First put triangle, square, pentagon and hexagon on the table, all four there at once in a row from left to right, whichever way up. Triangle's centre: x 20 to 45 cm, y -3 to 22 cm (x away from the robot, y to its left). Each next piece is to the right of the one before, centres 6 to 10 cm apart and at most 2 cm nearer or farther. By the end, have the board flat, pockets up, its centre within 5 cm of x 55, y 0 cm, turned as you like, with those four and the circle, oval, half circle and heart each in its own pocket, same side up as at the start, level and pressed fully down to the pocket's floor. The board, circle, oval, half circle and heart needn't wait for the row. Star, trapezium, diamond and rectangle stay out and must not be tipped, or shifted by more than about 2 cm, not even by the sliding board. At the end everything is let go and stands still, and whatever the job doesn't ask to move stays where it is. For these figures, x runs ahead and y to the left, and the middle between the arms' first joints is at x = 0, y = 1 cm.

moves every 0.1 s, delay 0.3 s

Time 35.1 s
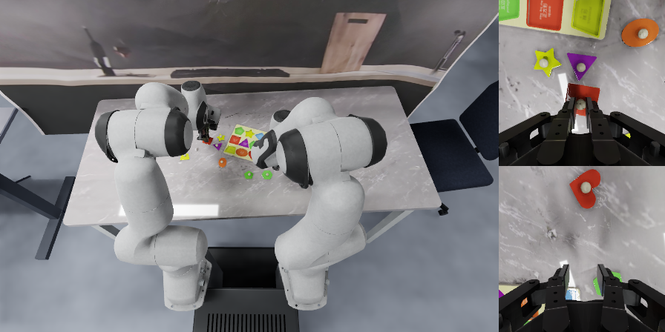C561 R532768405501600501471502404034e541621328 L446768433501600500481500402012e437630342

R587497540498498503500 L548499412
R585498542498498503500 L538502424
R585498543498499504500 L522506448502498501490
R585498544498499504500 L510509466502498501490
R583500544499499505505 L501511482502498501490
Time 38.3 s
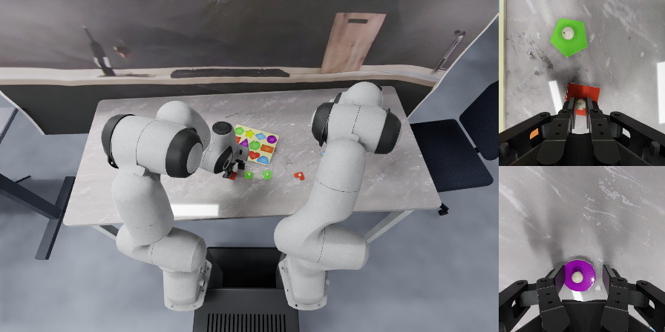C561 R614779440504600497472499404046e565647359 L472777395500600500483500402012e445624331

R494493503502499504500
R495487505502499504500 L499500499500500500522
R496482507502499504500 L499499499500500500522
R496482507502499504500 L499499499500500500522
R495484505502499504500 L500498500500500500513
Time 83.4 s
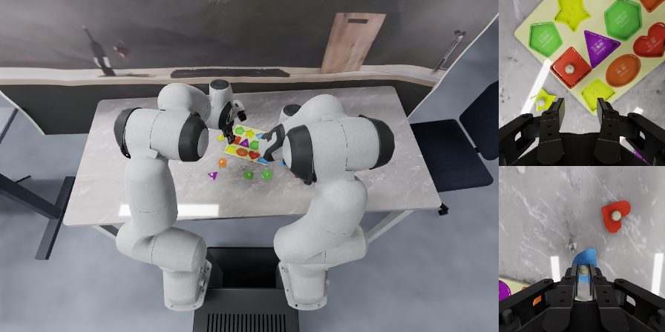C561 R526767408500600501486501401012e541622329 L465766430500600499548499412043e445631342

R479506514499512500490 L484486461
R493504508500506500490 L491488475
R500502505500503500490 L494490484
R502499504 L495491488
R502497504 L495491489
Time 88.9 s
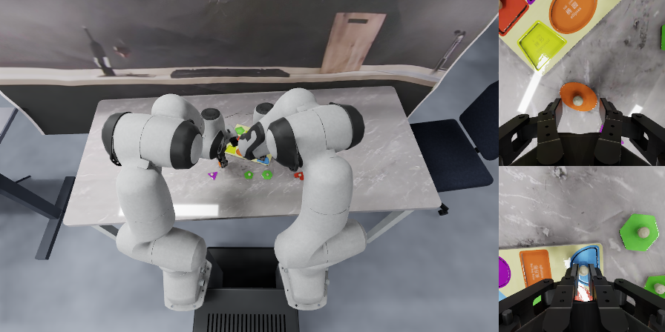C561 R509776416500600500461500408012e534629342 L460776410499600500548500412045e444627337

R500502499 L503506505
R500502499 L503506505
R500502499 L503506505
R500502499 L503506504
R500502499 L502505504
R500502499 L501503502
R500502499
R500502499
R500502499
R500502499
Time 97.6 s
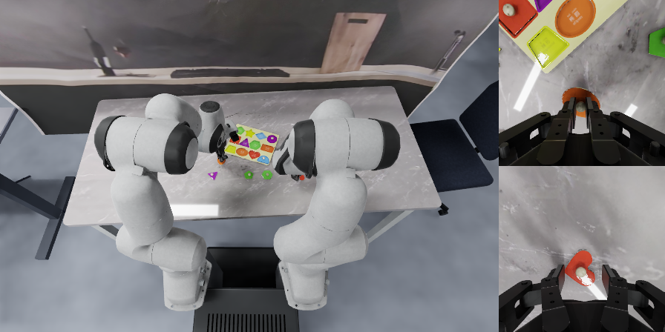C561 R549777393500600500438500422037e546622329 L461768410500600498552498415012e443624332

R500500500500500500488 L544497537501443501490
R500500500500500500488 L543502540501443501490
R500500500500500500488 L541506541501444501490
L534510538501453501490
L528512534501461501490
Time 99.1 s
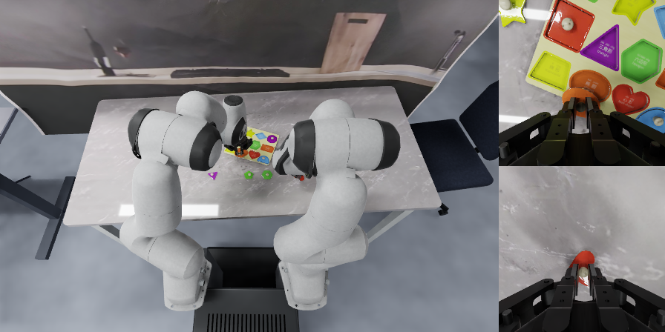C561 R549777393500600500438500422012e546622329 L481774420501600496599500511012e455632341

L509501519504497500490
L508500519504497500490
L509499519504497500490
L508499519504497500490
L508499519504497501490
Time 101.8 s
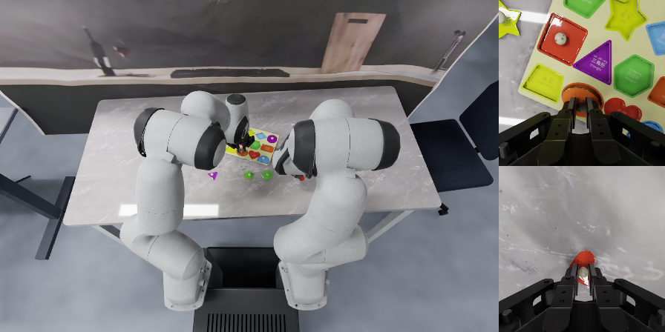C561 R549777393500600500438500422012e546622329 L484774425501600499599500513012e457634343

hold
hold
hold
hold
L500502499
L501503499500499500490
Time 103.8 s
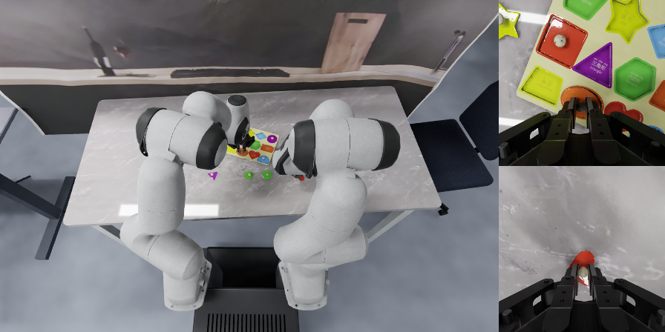C561 R549777393500600500438500422012e546622329 L484776426500600500599500514012e457635343

L500506499
L500506499
L500506499
L500505499
L500505499
L500505498
L500505498
L500505498
L500505498
L500505498
L500498498
L500491498
L500491498
L500491498
L500493498
L500495498
L500495498
L500495498
L500495498
L500495498
L500495498
L500495498
L500495498
L500495498
L500495498
L501496498
L501498499
L500499499
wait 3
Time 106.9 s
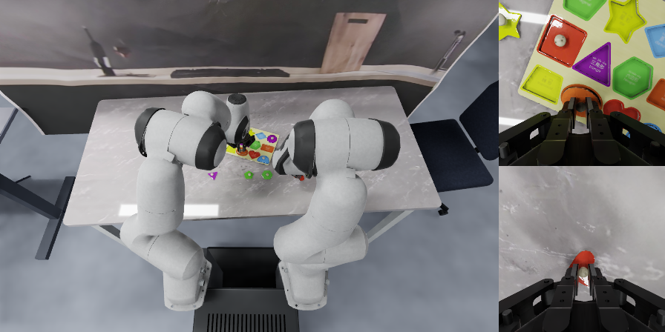C561 R549777393500600500438500422012e546622329 L484774425500600500599500514012e457634343

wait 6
L500502499
L500503499
L500504499
L500505499
L500505499
L500505499
L500505499
L500505499
L500505500
L501504501
L501503502
L501503502
L502502502
L502502502
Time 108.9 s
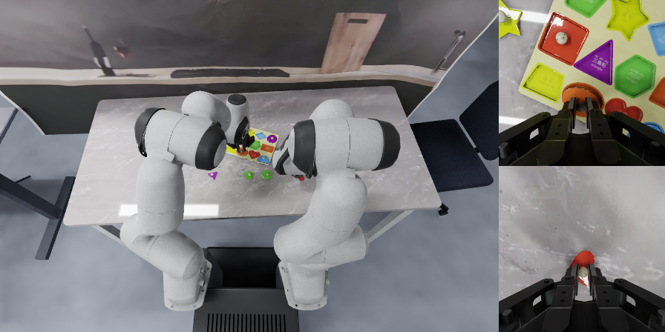C561 R549777393500600500438500422012e546622329 L483775425500600499599501514012e457634343

L502502502
L501502502
L501502502
L501502502
L501502502
L501502502
L501502502
L501502502
L501501503
L501501502
L501500502
L501500502
L501500502
L501499502
L501499502
L501499502
L501499502
L501499502
L501500501
L501500501
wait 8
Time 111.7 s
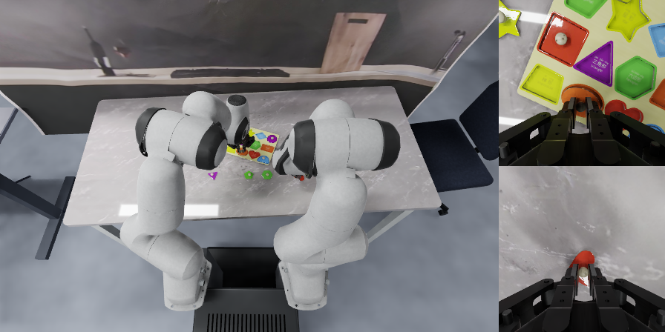C561 R549777393500600500438500422012e546622329 L484775425500600499599500514012e457635343

hold
L500503501
L500505501
L500506501
L500506501
L500506501
L500505501
L500502501
L500502501
L500502500
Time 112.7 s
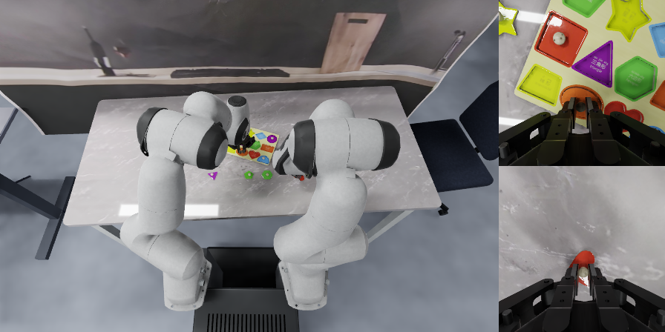C561 R549777393500600500438500422012e546622329 L484777425500600500599500514012e458635344

L500502500
L499502500
L499502500
L499502500
L499502500
L499502500
L499502500
L499502500
L499501500500500500522
L499499500500500500522
L499498500500500500522
L500497500500500500514
L500489501
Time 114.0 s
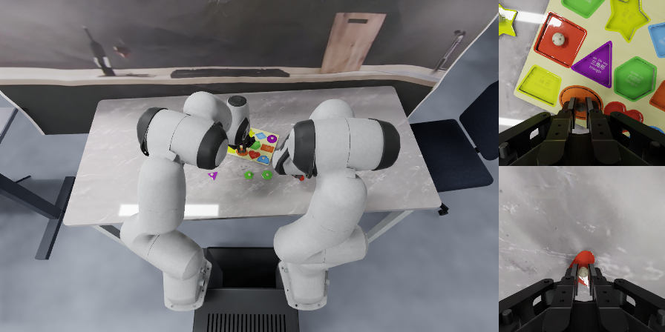C561 R549777393500600500438500422012e546622329 L484777425500600500599500514020e458635344

L500482501
L500473500
L499464499
L498464493
L497466488
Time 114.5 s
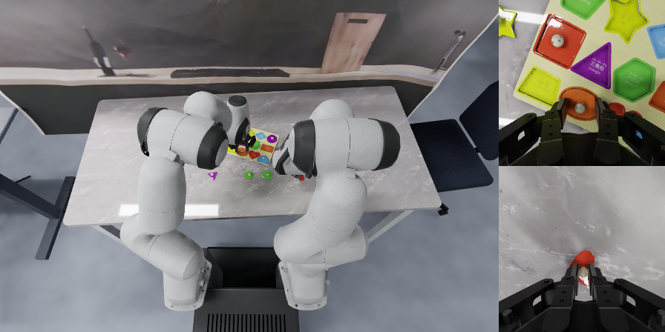C561 R549777393500600500438500422012e546622329 L484776426500600500599500514034e457635343

L499475471
L502483454
L506491431499500502508
L510494416500499502508
L509496416501498501511
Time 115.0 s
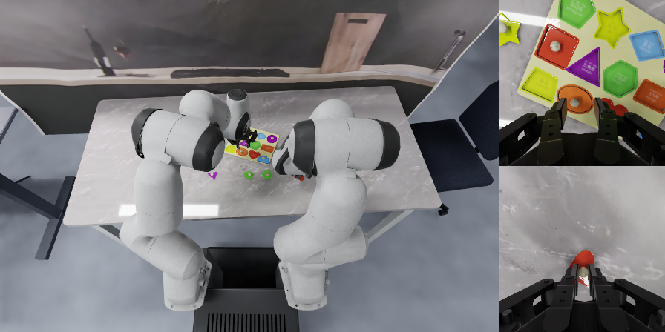C561 R549777393500600500438500422012e546622329 L486769425502600500599498513034e456631339

L507497422
L501499443
L496500462
L493502479
L493504488
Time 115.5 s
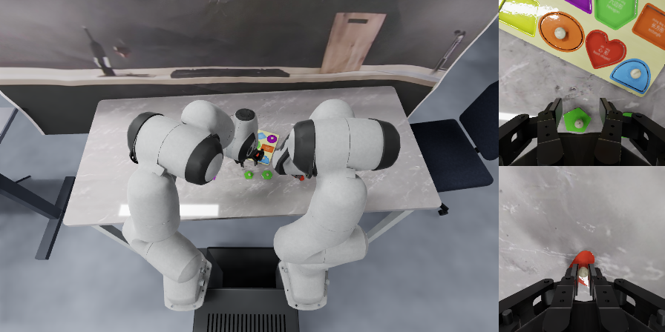C561 R549777393500600500438500422012e546622329 L493773402501600498599499513045e457627332

L494504492
L496506493
L496506493
L497506494
L497503494
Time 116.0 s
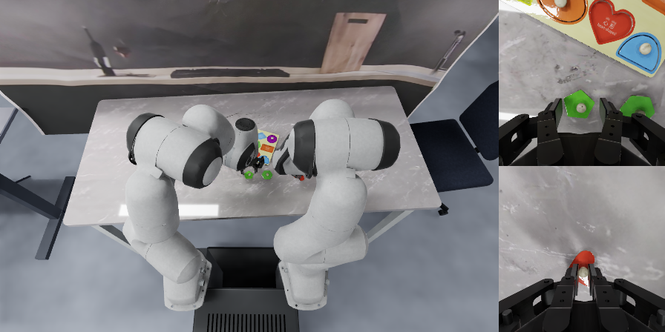C561 R549777393500600500438500422012e546622329 L493775396501600499599499513045e457626330

L498501494
L498499494
L498498495
L498498495
L498498495
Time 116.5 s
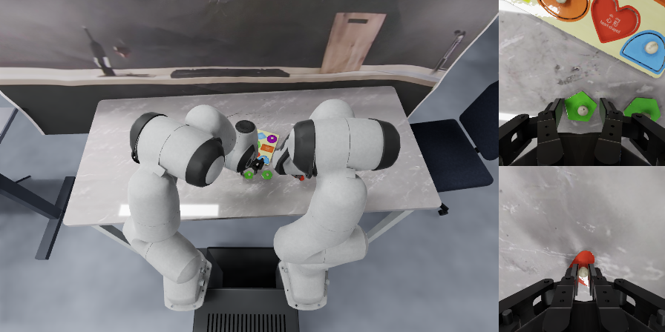C561 R549777393500600500438500422012e546622329 L492777396501600499599499513045e458627331

L498498495
L498498495
L498498495
L497498495
L497497496
L498496498
L498496499
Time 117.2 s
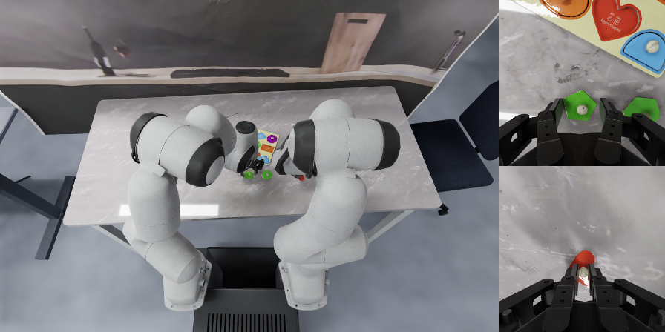C561 R549777393500600500438500422012e546622329 L492778395501600499599499514045e458627331

L498495499
L498495499
L498495499
L499495499
L499495499
L499495499
L499495499
L498495499
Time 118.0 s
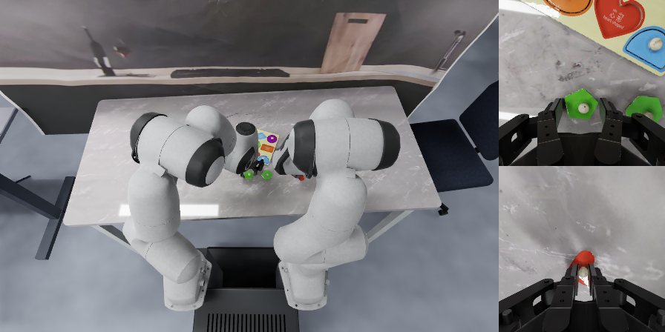C561 R549777393500600500438500422012e546622329 L492778395500600500599500514045e458627331

L498496499
L498496499
L498497499
L498498500
L498498500
L498498500500500500460
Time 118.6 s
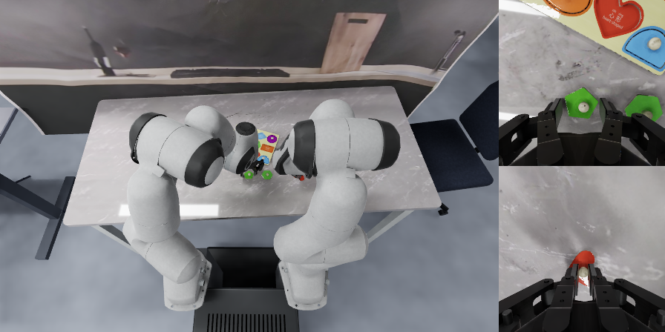C561 R549777393500600500438500422012e546622329 L492778395500600500599500514045e458627331

L498498500500500500460
L499498500500500500460
L499498500500500500470
L499500499499501501485
L499500499499501501488
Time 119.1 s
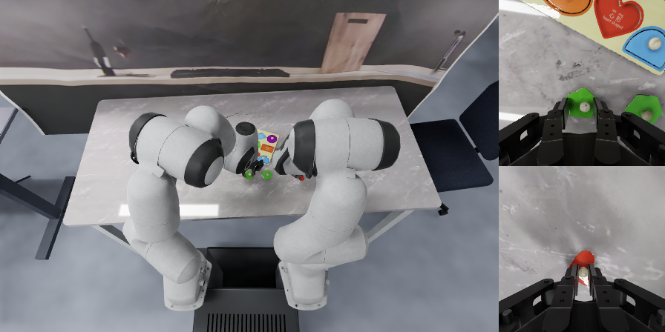C561 R549777393500600500438500422012e546622329 L492777395501600500599499514015e457627331

L499500499499500500488
L499500499499500500488
L499493499
L500486499
L500475498
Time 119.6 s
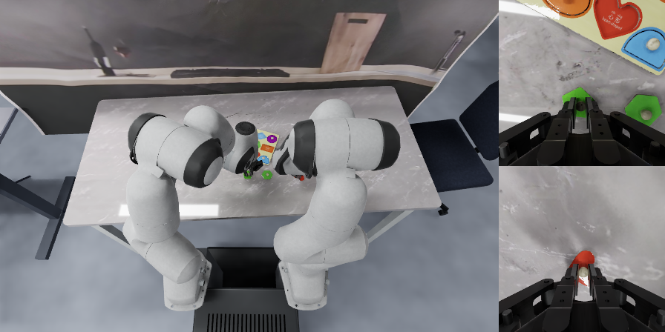C561 R549777393500600500438500422012e546622329 L492777395500600500599499514012e457626329

L499466497
L497468500
L496473502
L493484517499503501490
L491493530499505501490
L488499556498510502490
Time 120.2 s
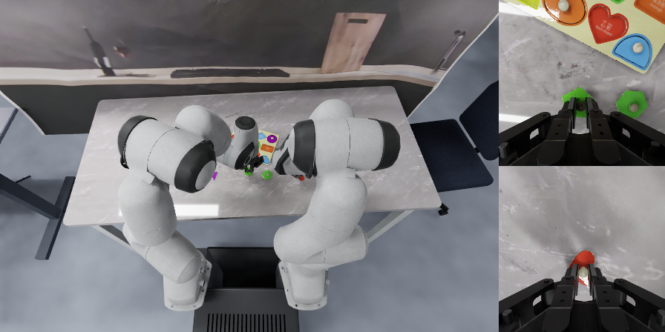C561 R549777393500600500438500422012e546622329 L493768396501600501599498514012e453624326

L487502579498513502490
L487507600497516502490
L488513611497517502490
L491520612496517502490
L495524609496517501490
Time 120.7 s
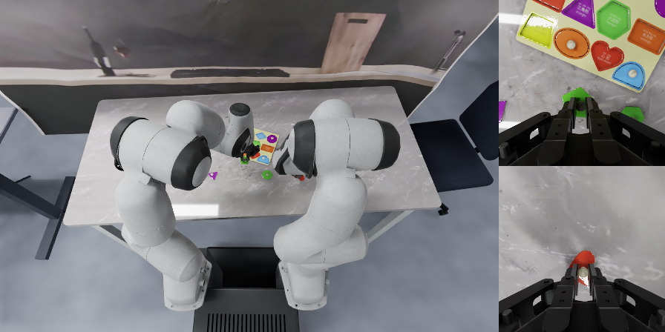C561 R549777393500600500438500422012e546622329 L487762413501600503600498505012e452626330

L501526593496515500490
L505527578496513499490
L510527552496510498490
L512525533496508498490
L513523517496505498490
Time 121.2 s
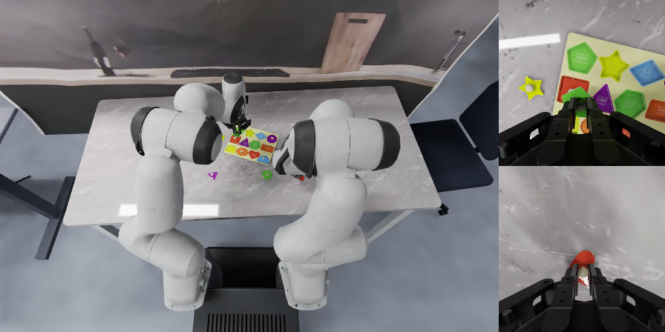C561 R549777393500600500438500422012e546622329 L478765448498600503599502487012e454638348

L513520509496504498490
L511517505496503497490
L510516504497503497490
L509514504497503497490
L509513505497503497490
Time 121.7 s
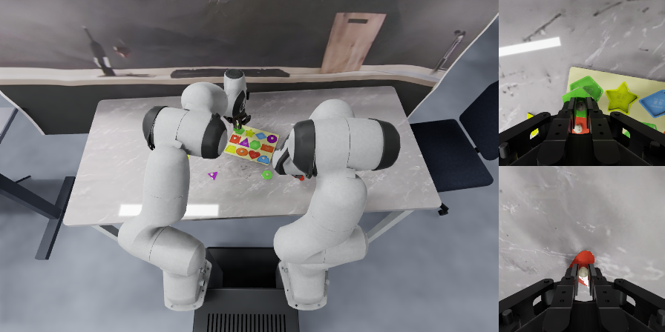C561 R549777393500600500438500422012e546622329 L479771456498600502599503484012e455646356

L510512505497503497490
L510511506498503497490
L510510506498503497490
L510510505498503497490
L510510506498503497490
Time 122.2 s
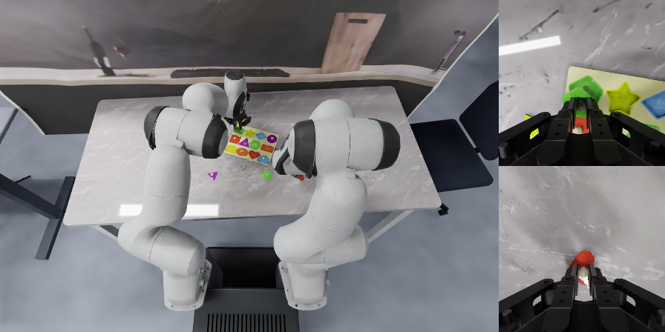C561 R549777393500600500438500422012e546622329 L479772455497600501599503483012e456647357

L510510506498503497490
L509510506498503497490
L509510506498503497490
L509510506498502497490
L509510506498502497490
L509510506498502497490
L509510506498502497490
L509510506498502497490
L508509505498502498490
L506506504498502498490
L504503502
L503499500
L502497499
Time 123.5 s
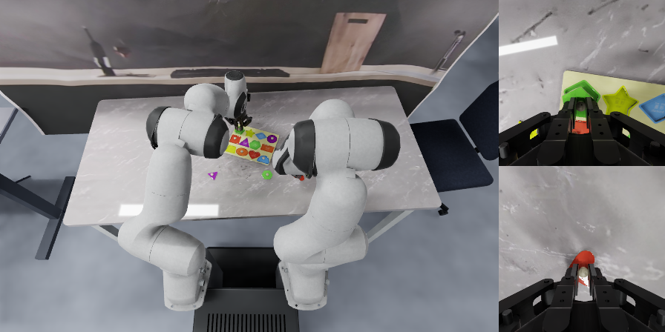C561 R549777393500600500438500422012e546622329 L481775457500600501598500482012e456649358

L501497498
L501497498
L500497498
L500498498
L500498498
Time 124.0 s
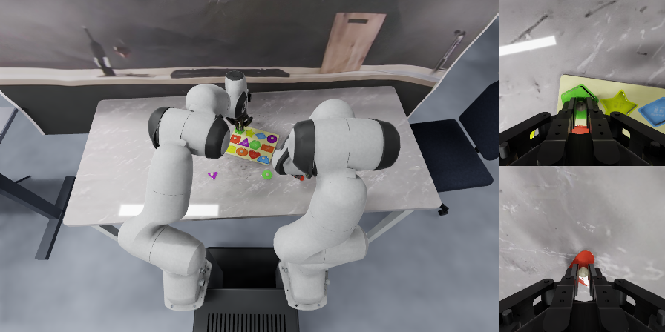C561 R549777393500600500438500422012e546622329 L481775457500600500598500481012e457650359

L500498498
L500498498
L500498498
L500498498
L500498499
L500498499
L501499499
L501500498
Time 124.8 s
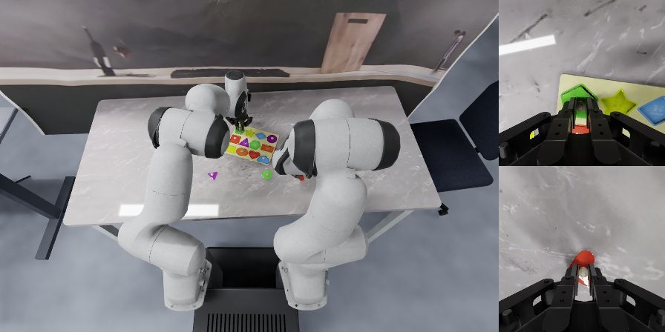C561 R549777393500600500438500422012e546622329 L481775457501600499598499481012e457650359

L501501498
L500502499
L500502499
L499502499
L499502499
L499502499
L500502499
L500502499
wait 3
L500503499
L500506500
L500506500
L500506500
L501504501
L501504501
L501504501
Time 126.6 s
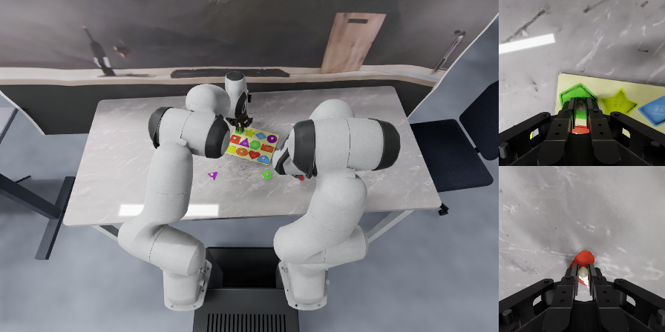C561 R549777393500600500438500422012e546622329 L481776456501600499598499481012e457651360

L501504501
L501504501
L501504501
L501504501
L500504501
L500504501
L500504501
L500504501
L500504501
L500504500
L500504500
L499505499
L499505499
L499505499
L499505499
L499505499
L499505499
L499505499
L499505499
L499505499
L499505499
L499505499
L499505499
L499505499
L499505499
R500493500 L499502499500500501522
R500486500 L499499499500500501522
R500475500 L499498499500500501522
R501467498 L499496499500500501514
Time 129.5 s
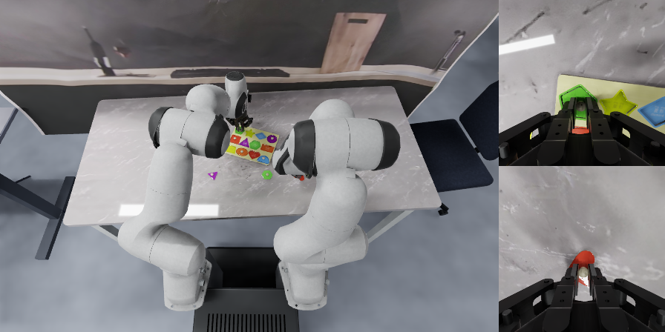C561 R549777393500600500438500422012e546621328 L481776457501600499598499481012e457651360

R500468498500498500490 L498490500
R500473498500497500490 L498483500
R496484499500489500490 L498474500
R492494499499481499490 L497464500
R485500502499468499490 L496463497
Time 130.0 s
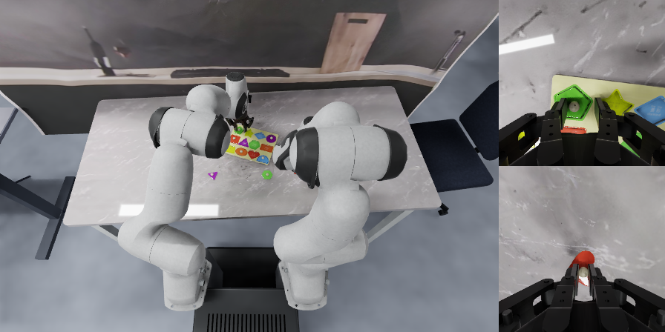C561 R548769395499600501438500422012e546619322 L482777456501600499598499481034e457651360

R477503506498458499490 L494463493
R471503511498450499490 L487470480
R468503516498446499490 L481477468
R467505519498443499490 L469482445
R467508520498442499490 L460484427
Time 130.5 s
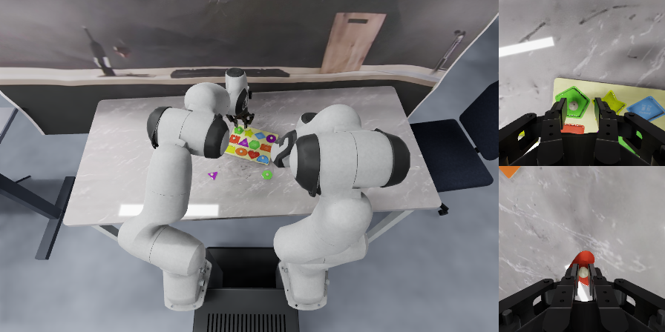C561 R544765396499600502473501404012e545618318 L483771458502600501598498481034e456648357

R467511520498442498490 L452483410500500501506
R468513520497442498490 L448481398501500501506
R468513520497442498490 L446481391501500501508
R468513520497442498490 L446482388
R468513521497442498490 L449485393501501501505
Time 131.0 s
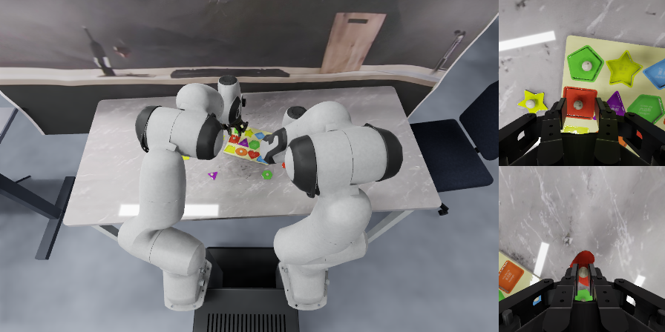C561 R532763403499600502546503411012e542619320 L472772440501600499598499481040e452638348

R468513521497442498490 L453488400
R467513521497442499490 L462493418
R468513521498442499490 L471496434
R468513521498442499490 L481500456
R470513521498442498490 L488503472
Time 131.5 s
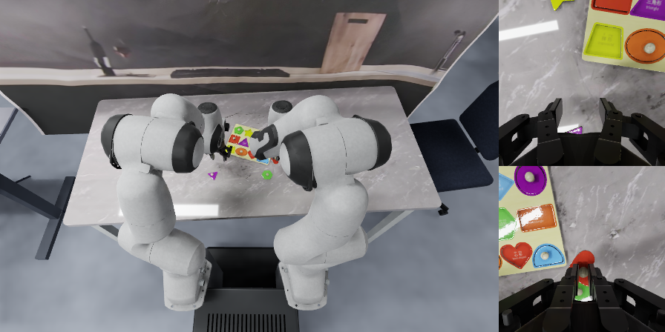C561 R520763409499600502594501467012e540621326 L456771406500600499598500483045e445625332

R470514521498442498490 L493504484
R470515522498442498490 L495506489
R470517521497444499490 L496507492
R471519520497446499490 L497509492
R476521518497455499490 L497508492
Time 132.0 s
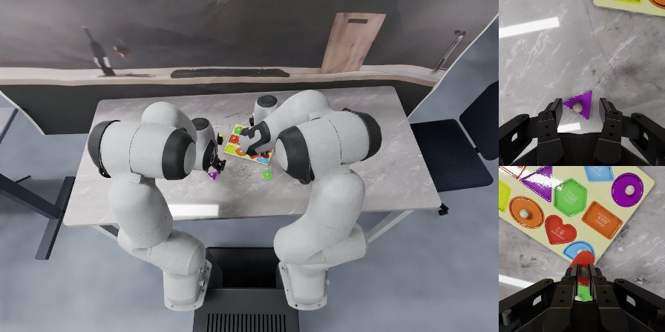C561 R508763415500600502591499541012e538623332 L452774397500600500598500482045e442622327

R480523516498463499490 L498507492
R487525511498475499490 L499504493
R491526507497485500490 L499501494
R495525505498492500490 L499500494
R497525504498495500490 L499499494
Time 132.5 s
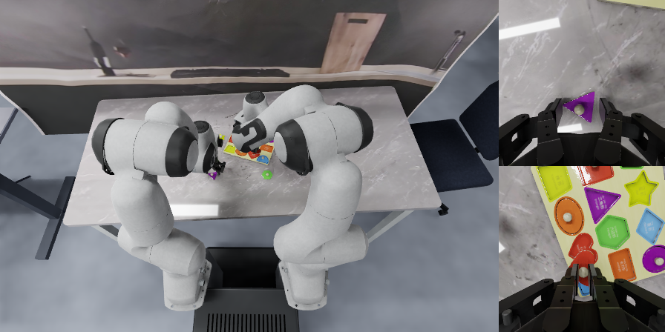C561 R499765420500600502555498583012e538627339 L452777396499600500598501481045e443623329

R497523504499497500490 L499499494
R497522504 L499499494
R497520504 L500499494
R498519505 L499499494
R498517505 L500498495
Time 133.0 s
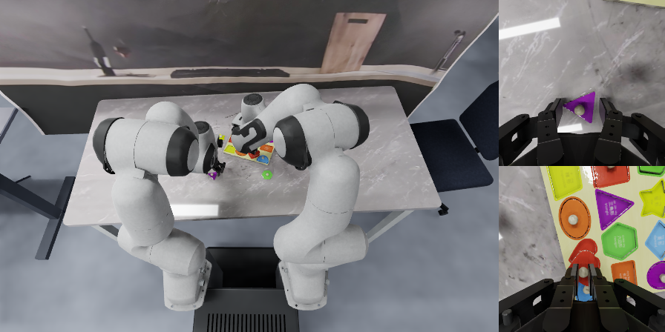C561 R499769420500600500550500587012e538629342 L452777396499600500598501481045e443623330

R498516505 L500498495
R499515505 L500498496
R499514505 L500498496
R499514505 L499498496
R499514504 L499498496
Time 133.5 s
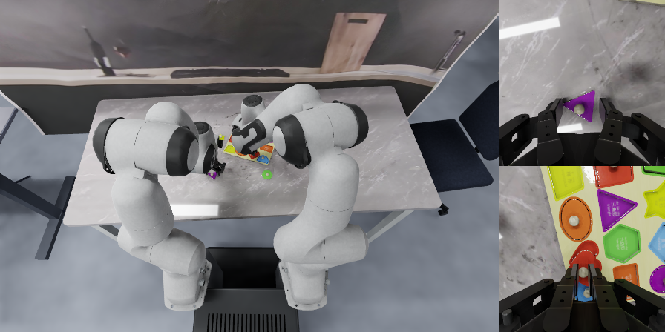C561 R498771421500600500549500587012e538630344 L451777396499600500598501481045e443623330

R499514504 L499498496
R499514504 L500498496
R499514504 L500498496
R499514504 L500498496
R499513504 L500498496
R499510503 L500497497
R499506503 L500497497
R499501501 L500497498
R499498500 L500497498
R499496500 L500497498
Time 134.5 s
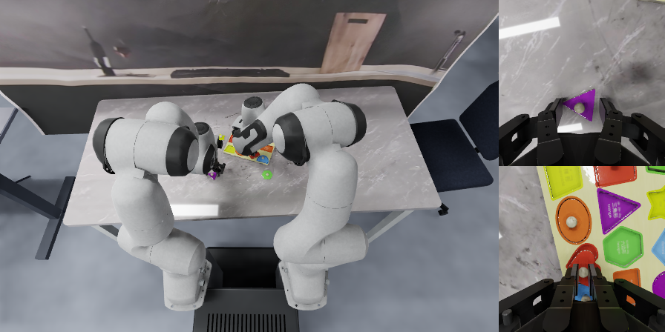C561 R499775421500600500548500587012e538632347 L451778395499600500598501481045e443623330

R499496499 L500497498
R499496499 L500497498
R499496499 L500497498
R499497498 L500497498
R499497498 L501496499
R499497498 L501496499
R499497498 L501496499
R499497498 L501497499
R499497498 L500498499
R500497498 L500498499
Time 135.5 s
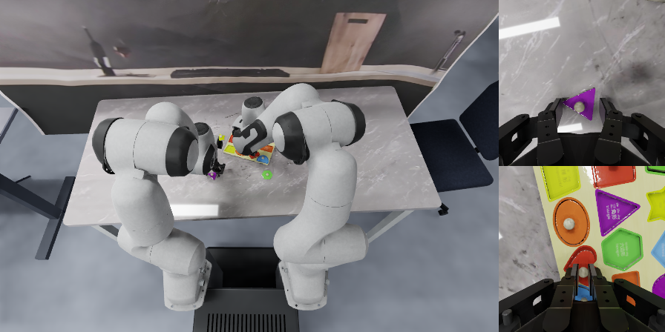C561 R498775422500600500548500587012e538633348 L451778395499600500598500481045e443623330

R501497499
R502497499
R502497499
R502497499
R501498501 L500499500500500499460
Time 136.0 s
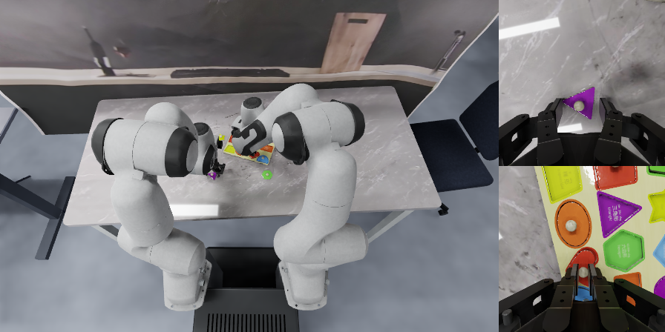C561 R498775422500600500549500587012e537633348 L451777395500600500598500481045e443623329

R500499502 L500499500500500499460
R500499502 L500500500499500500460
R500500502 L500500500499500500470
L501500500499500500485
L500501499499500500488
L500501499499500500488
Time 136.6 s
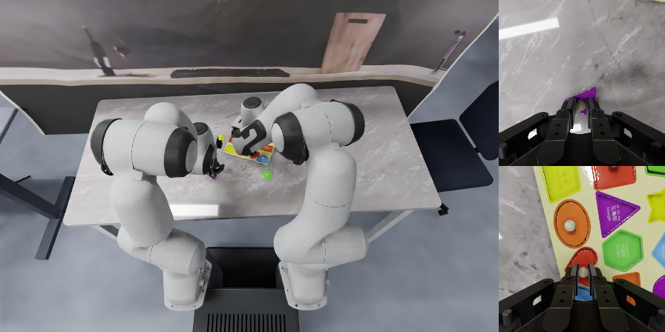C561 R498775422500600500549500587012e537633348 L451777395500600500598500481012e442623329

L500501499499500500488
R500504500 L500501500
R500506500 L501500500
R500507500 L501500500
R499508500
R499507500 L500500500
R498507500
R498507500
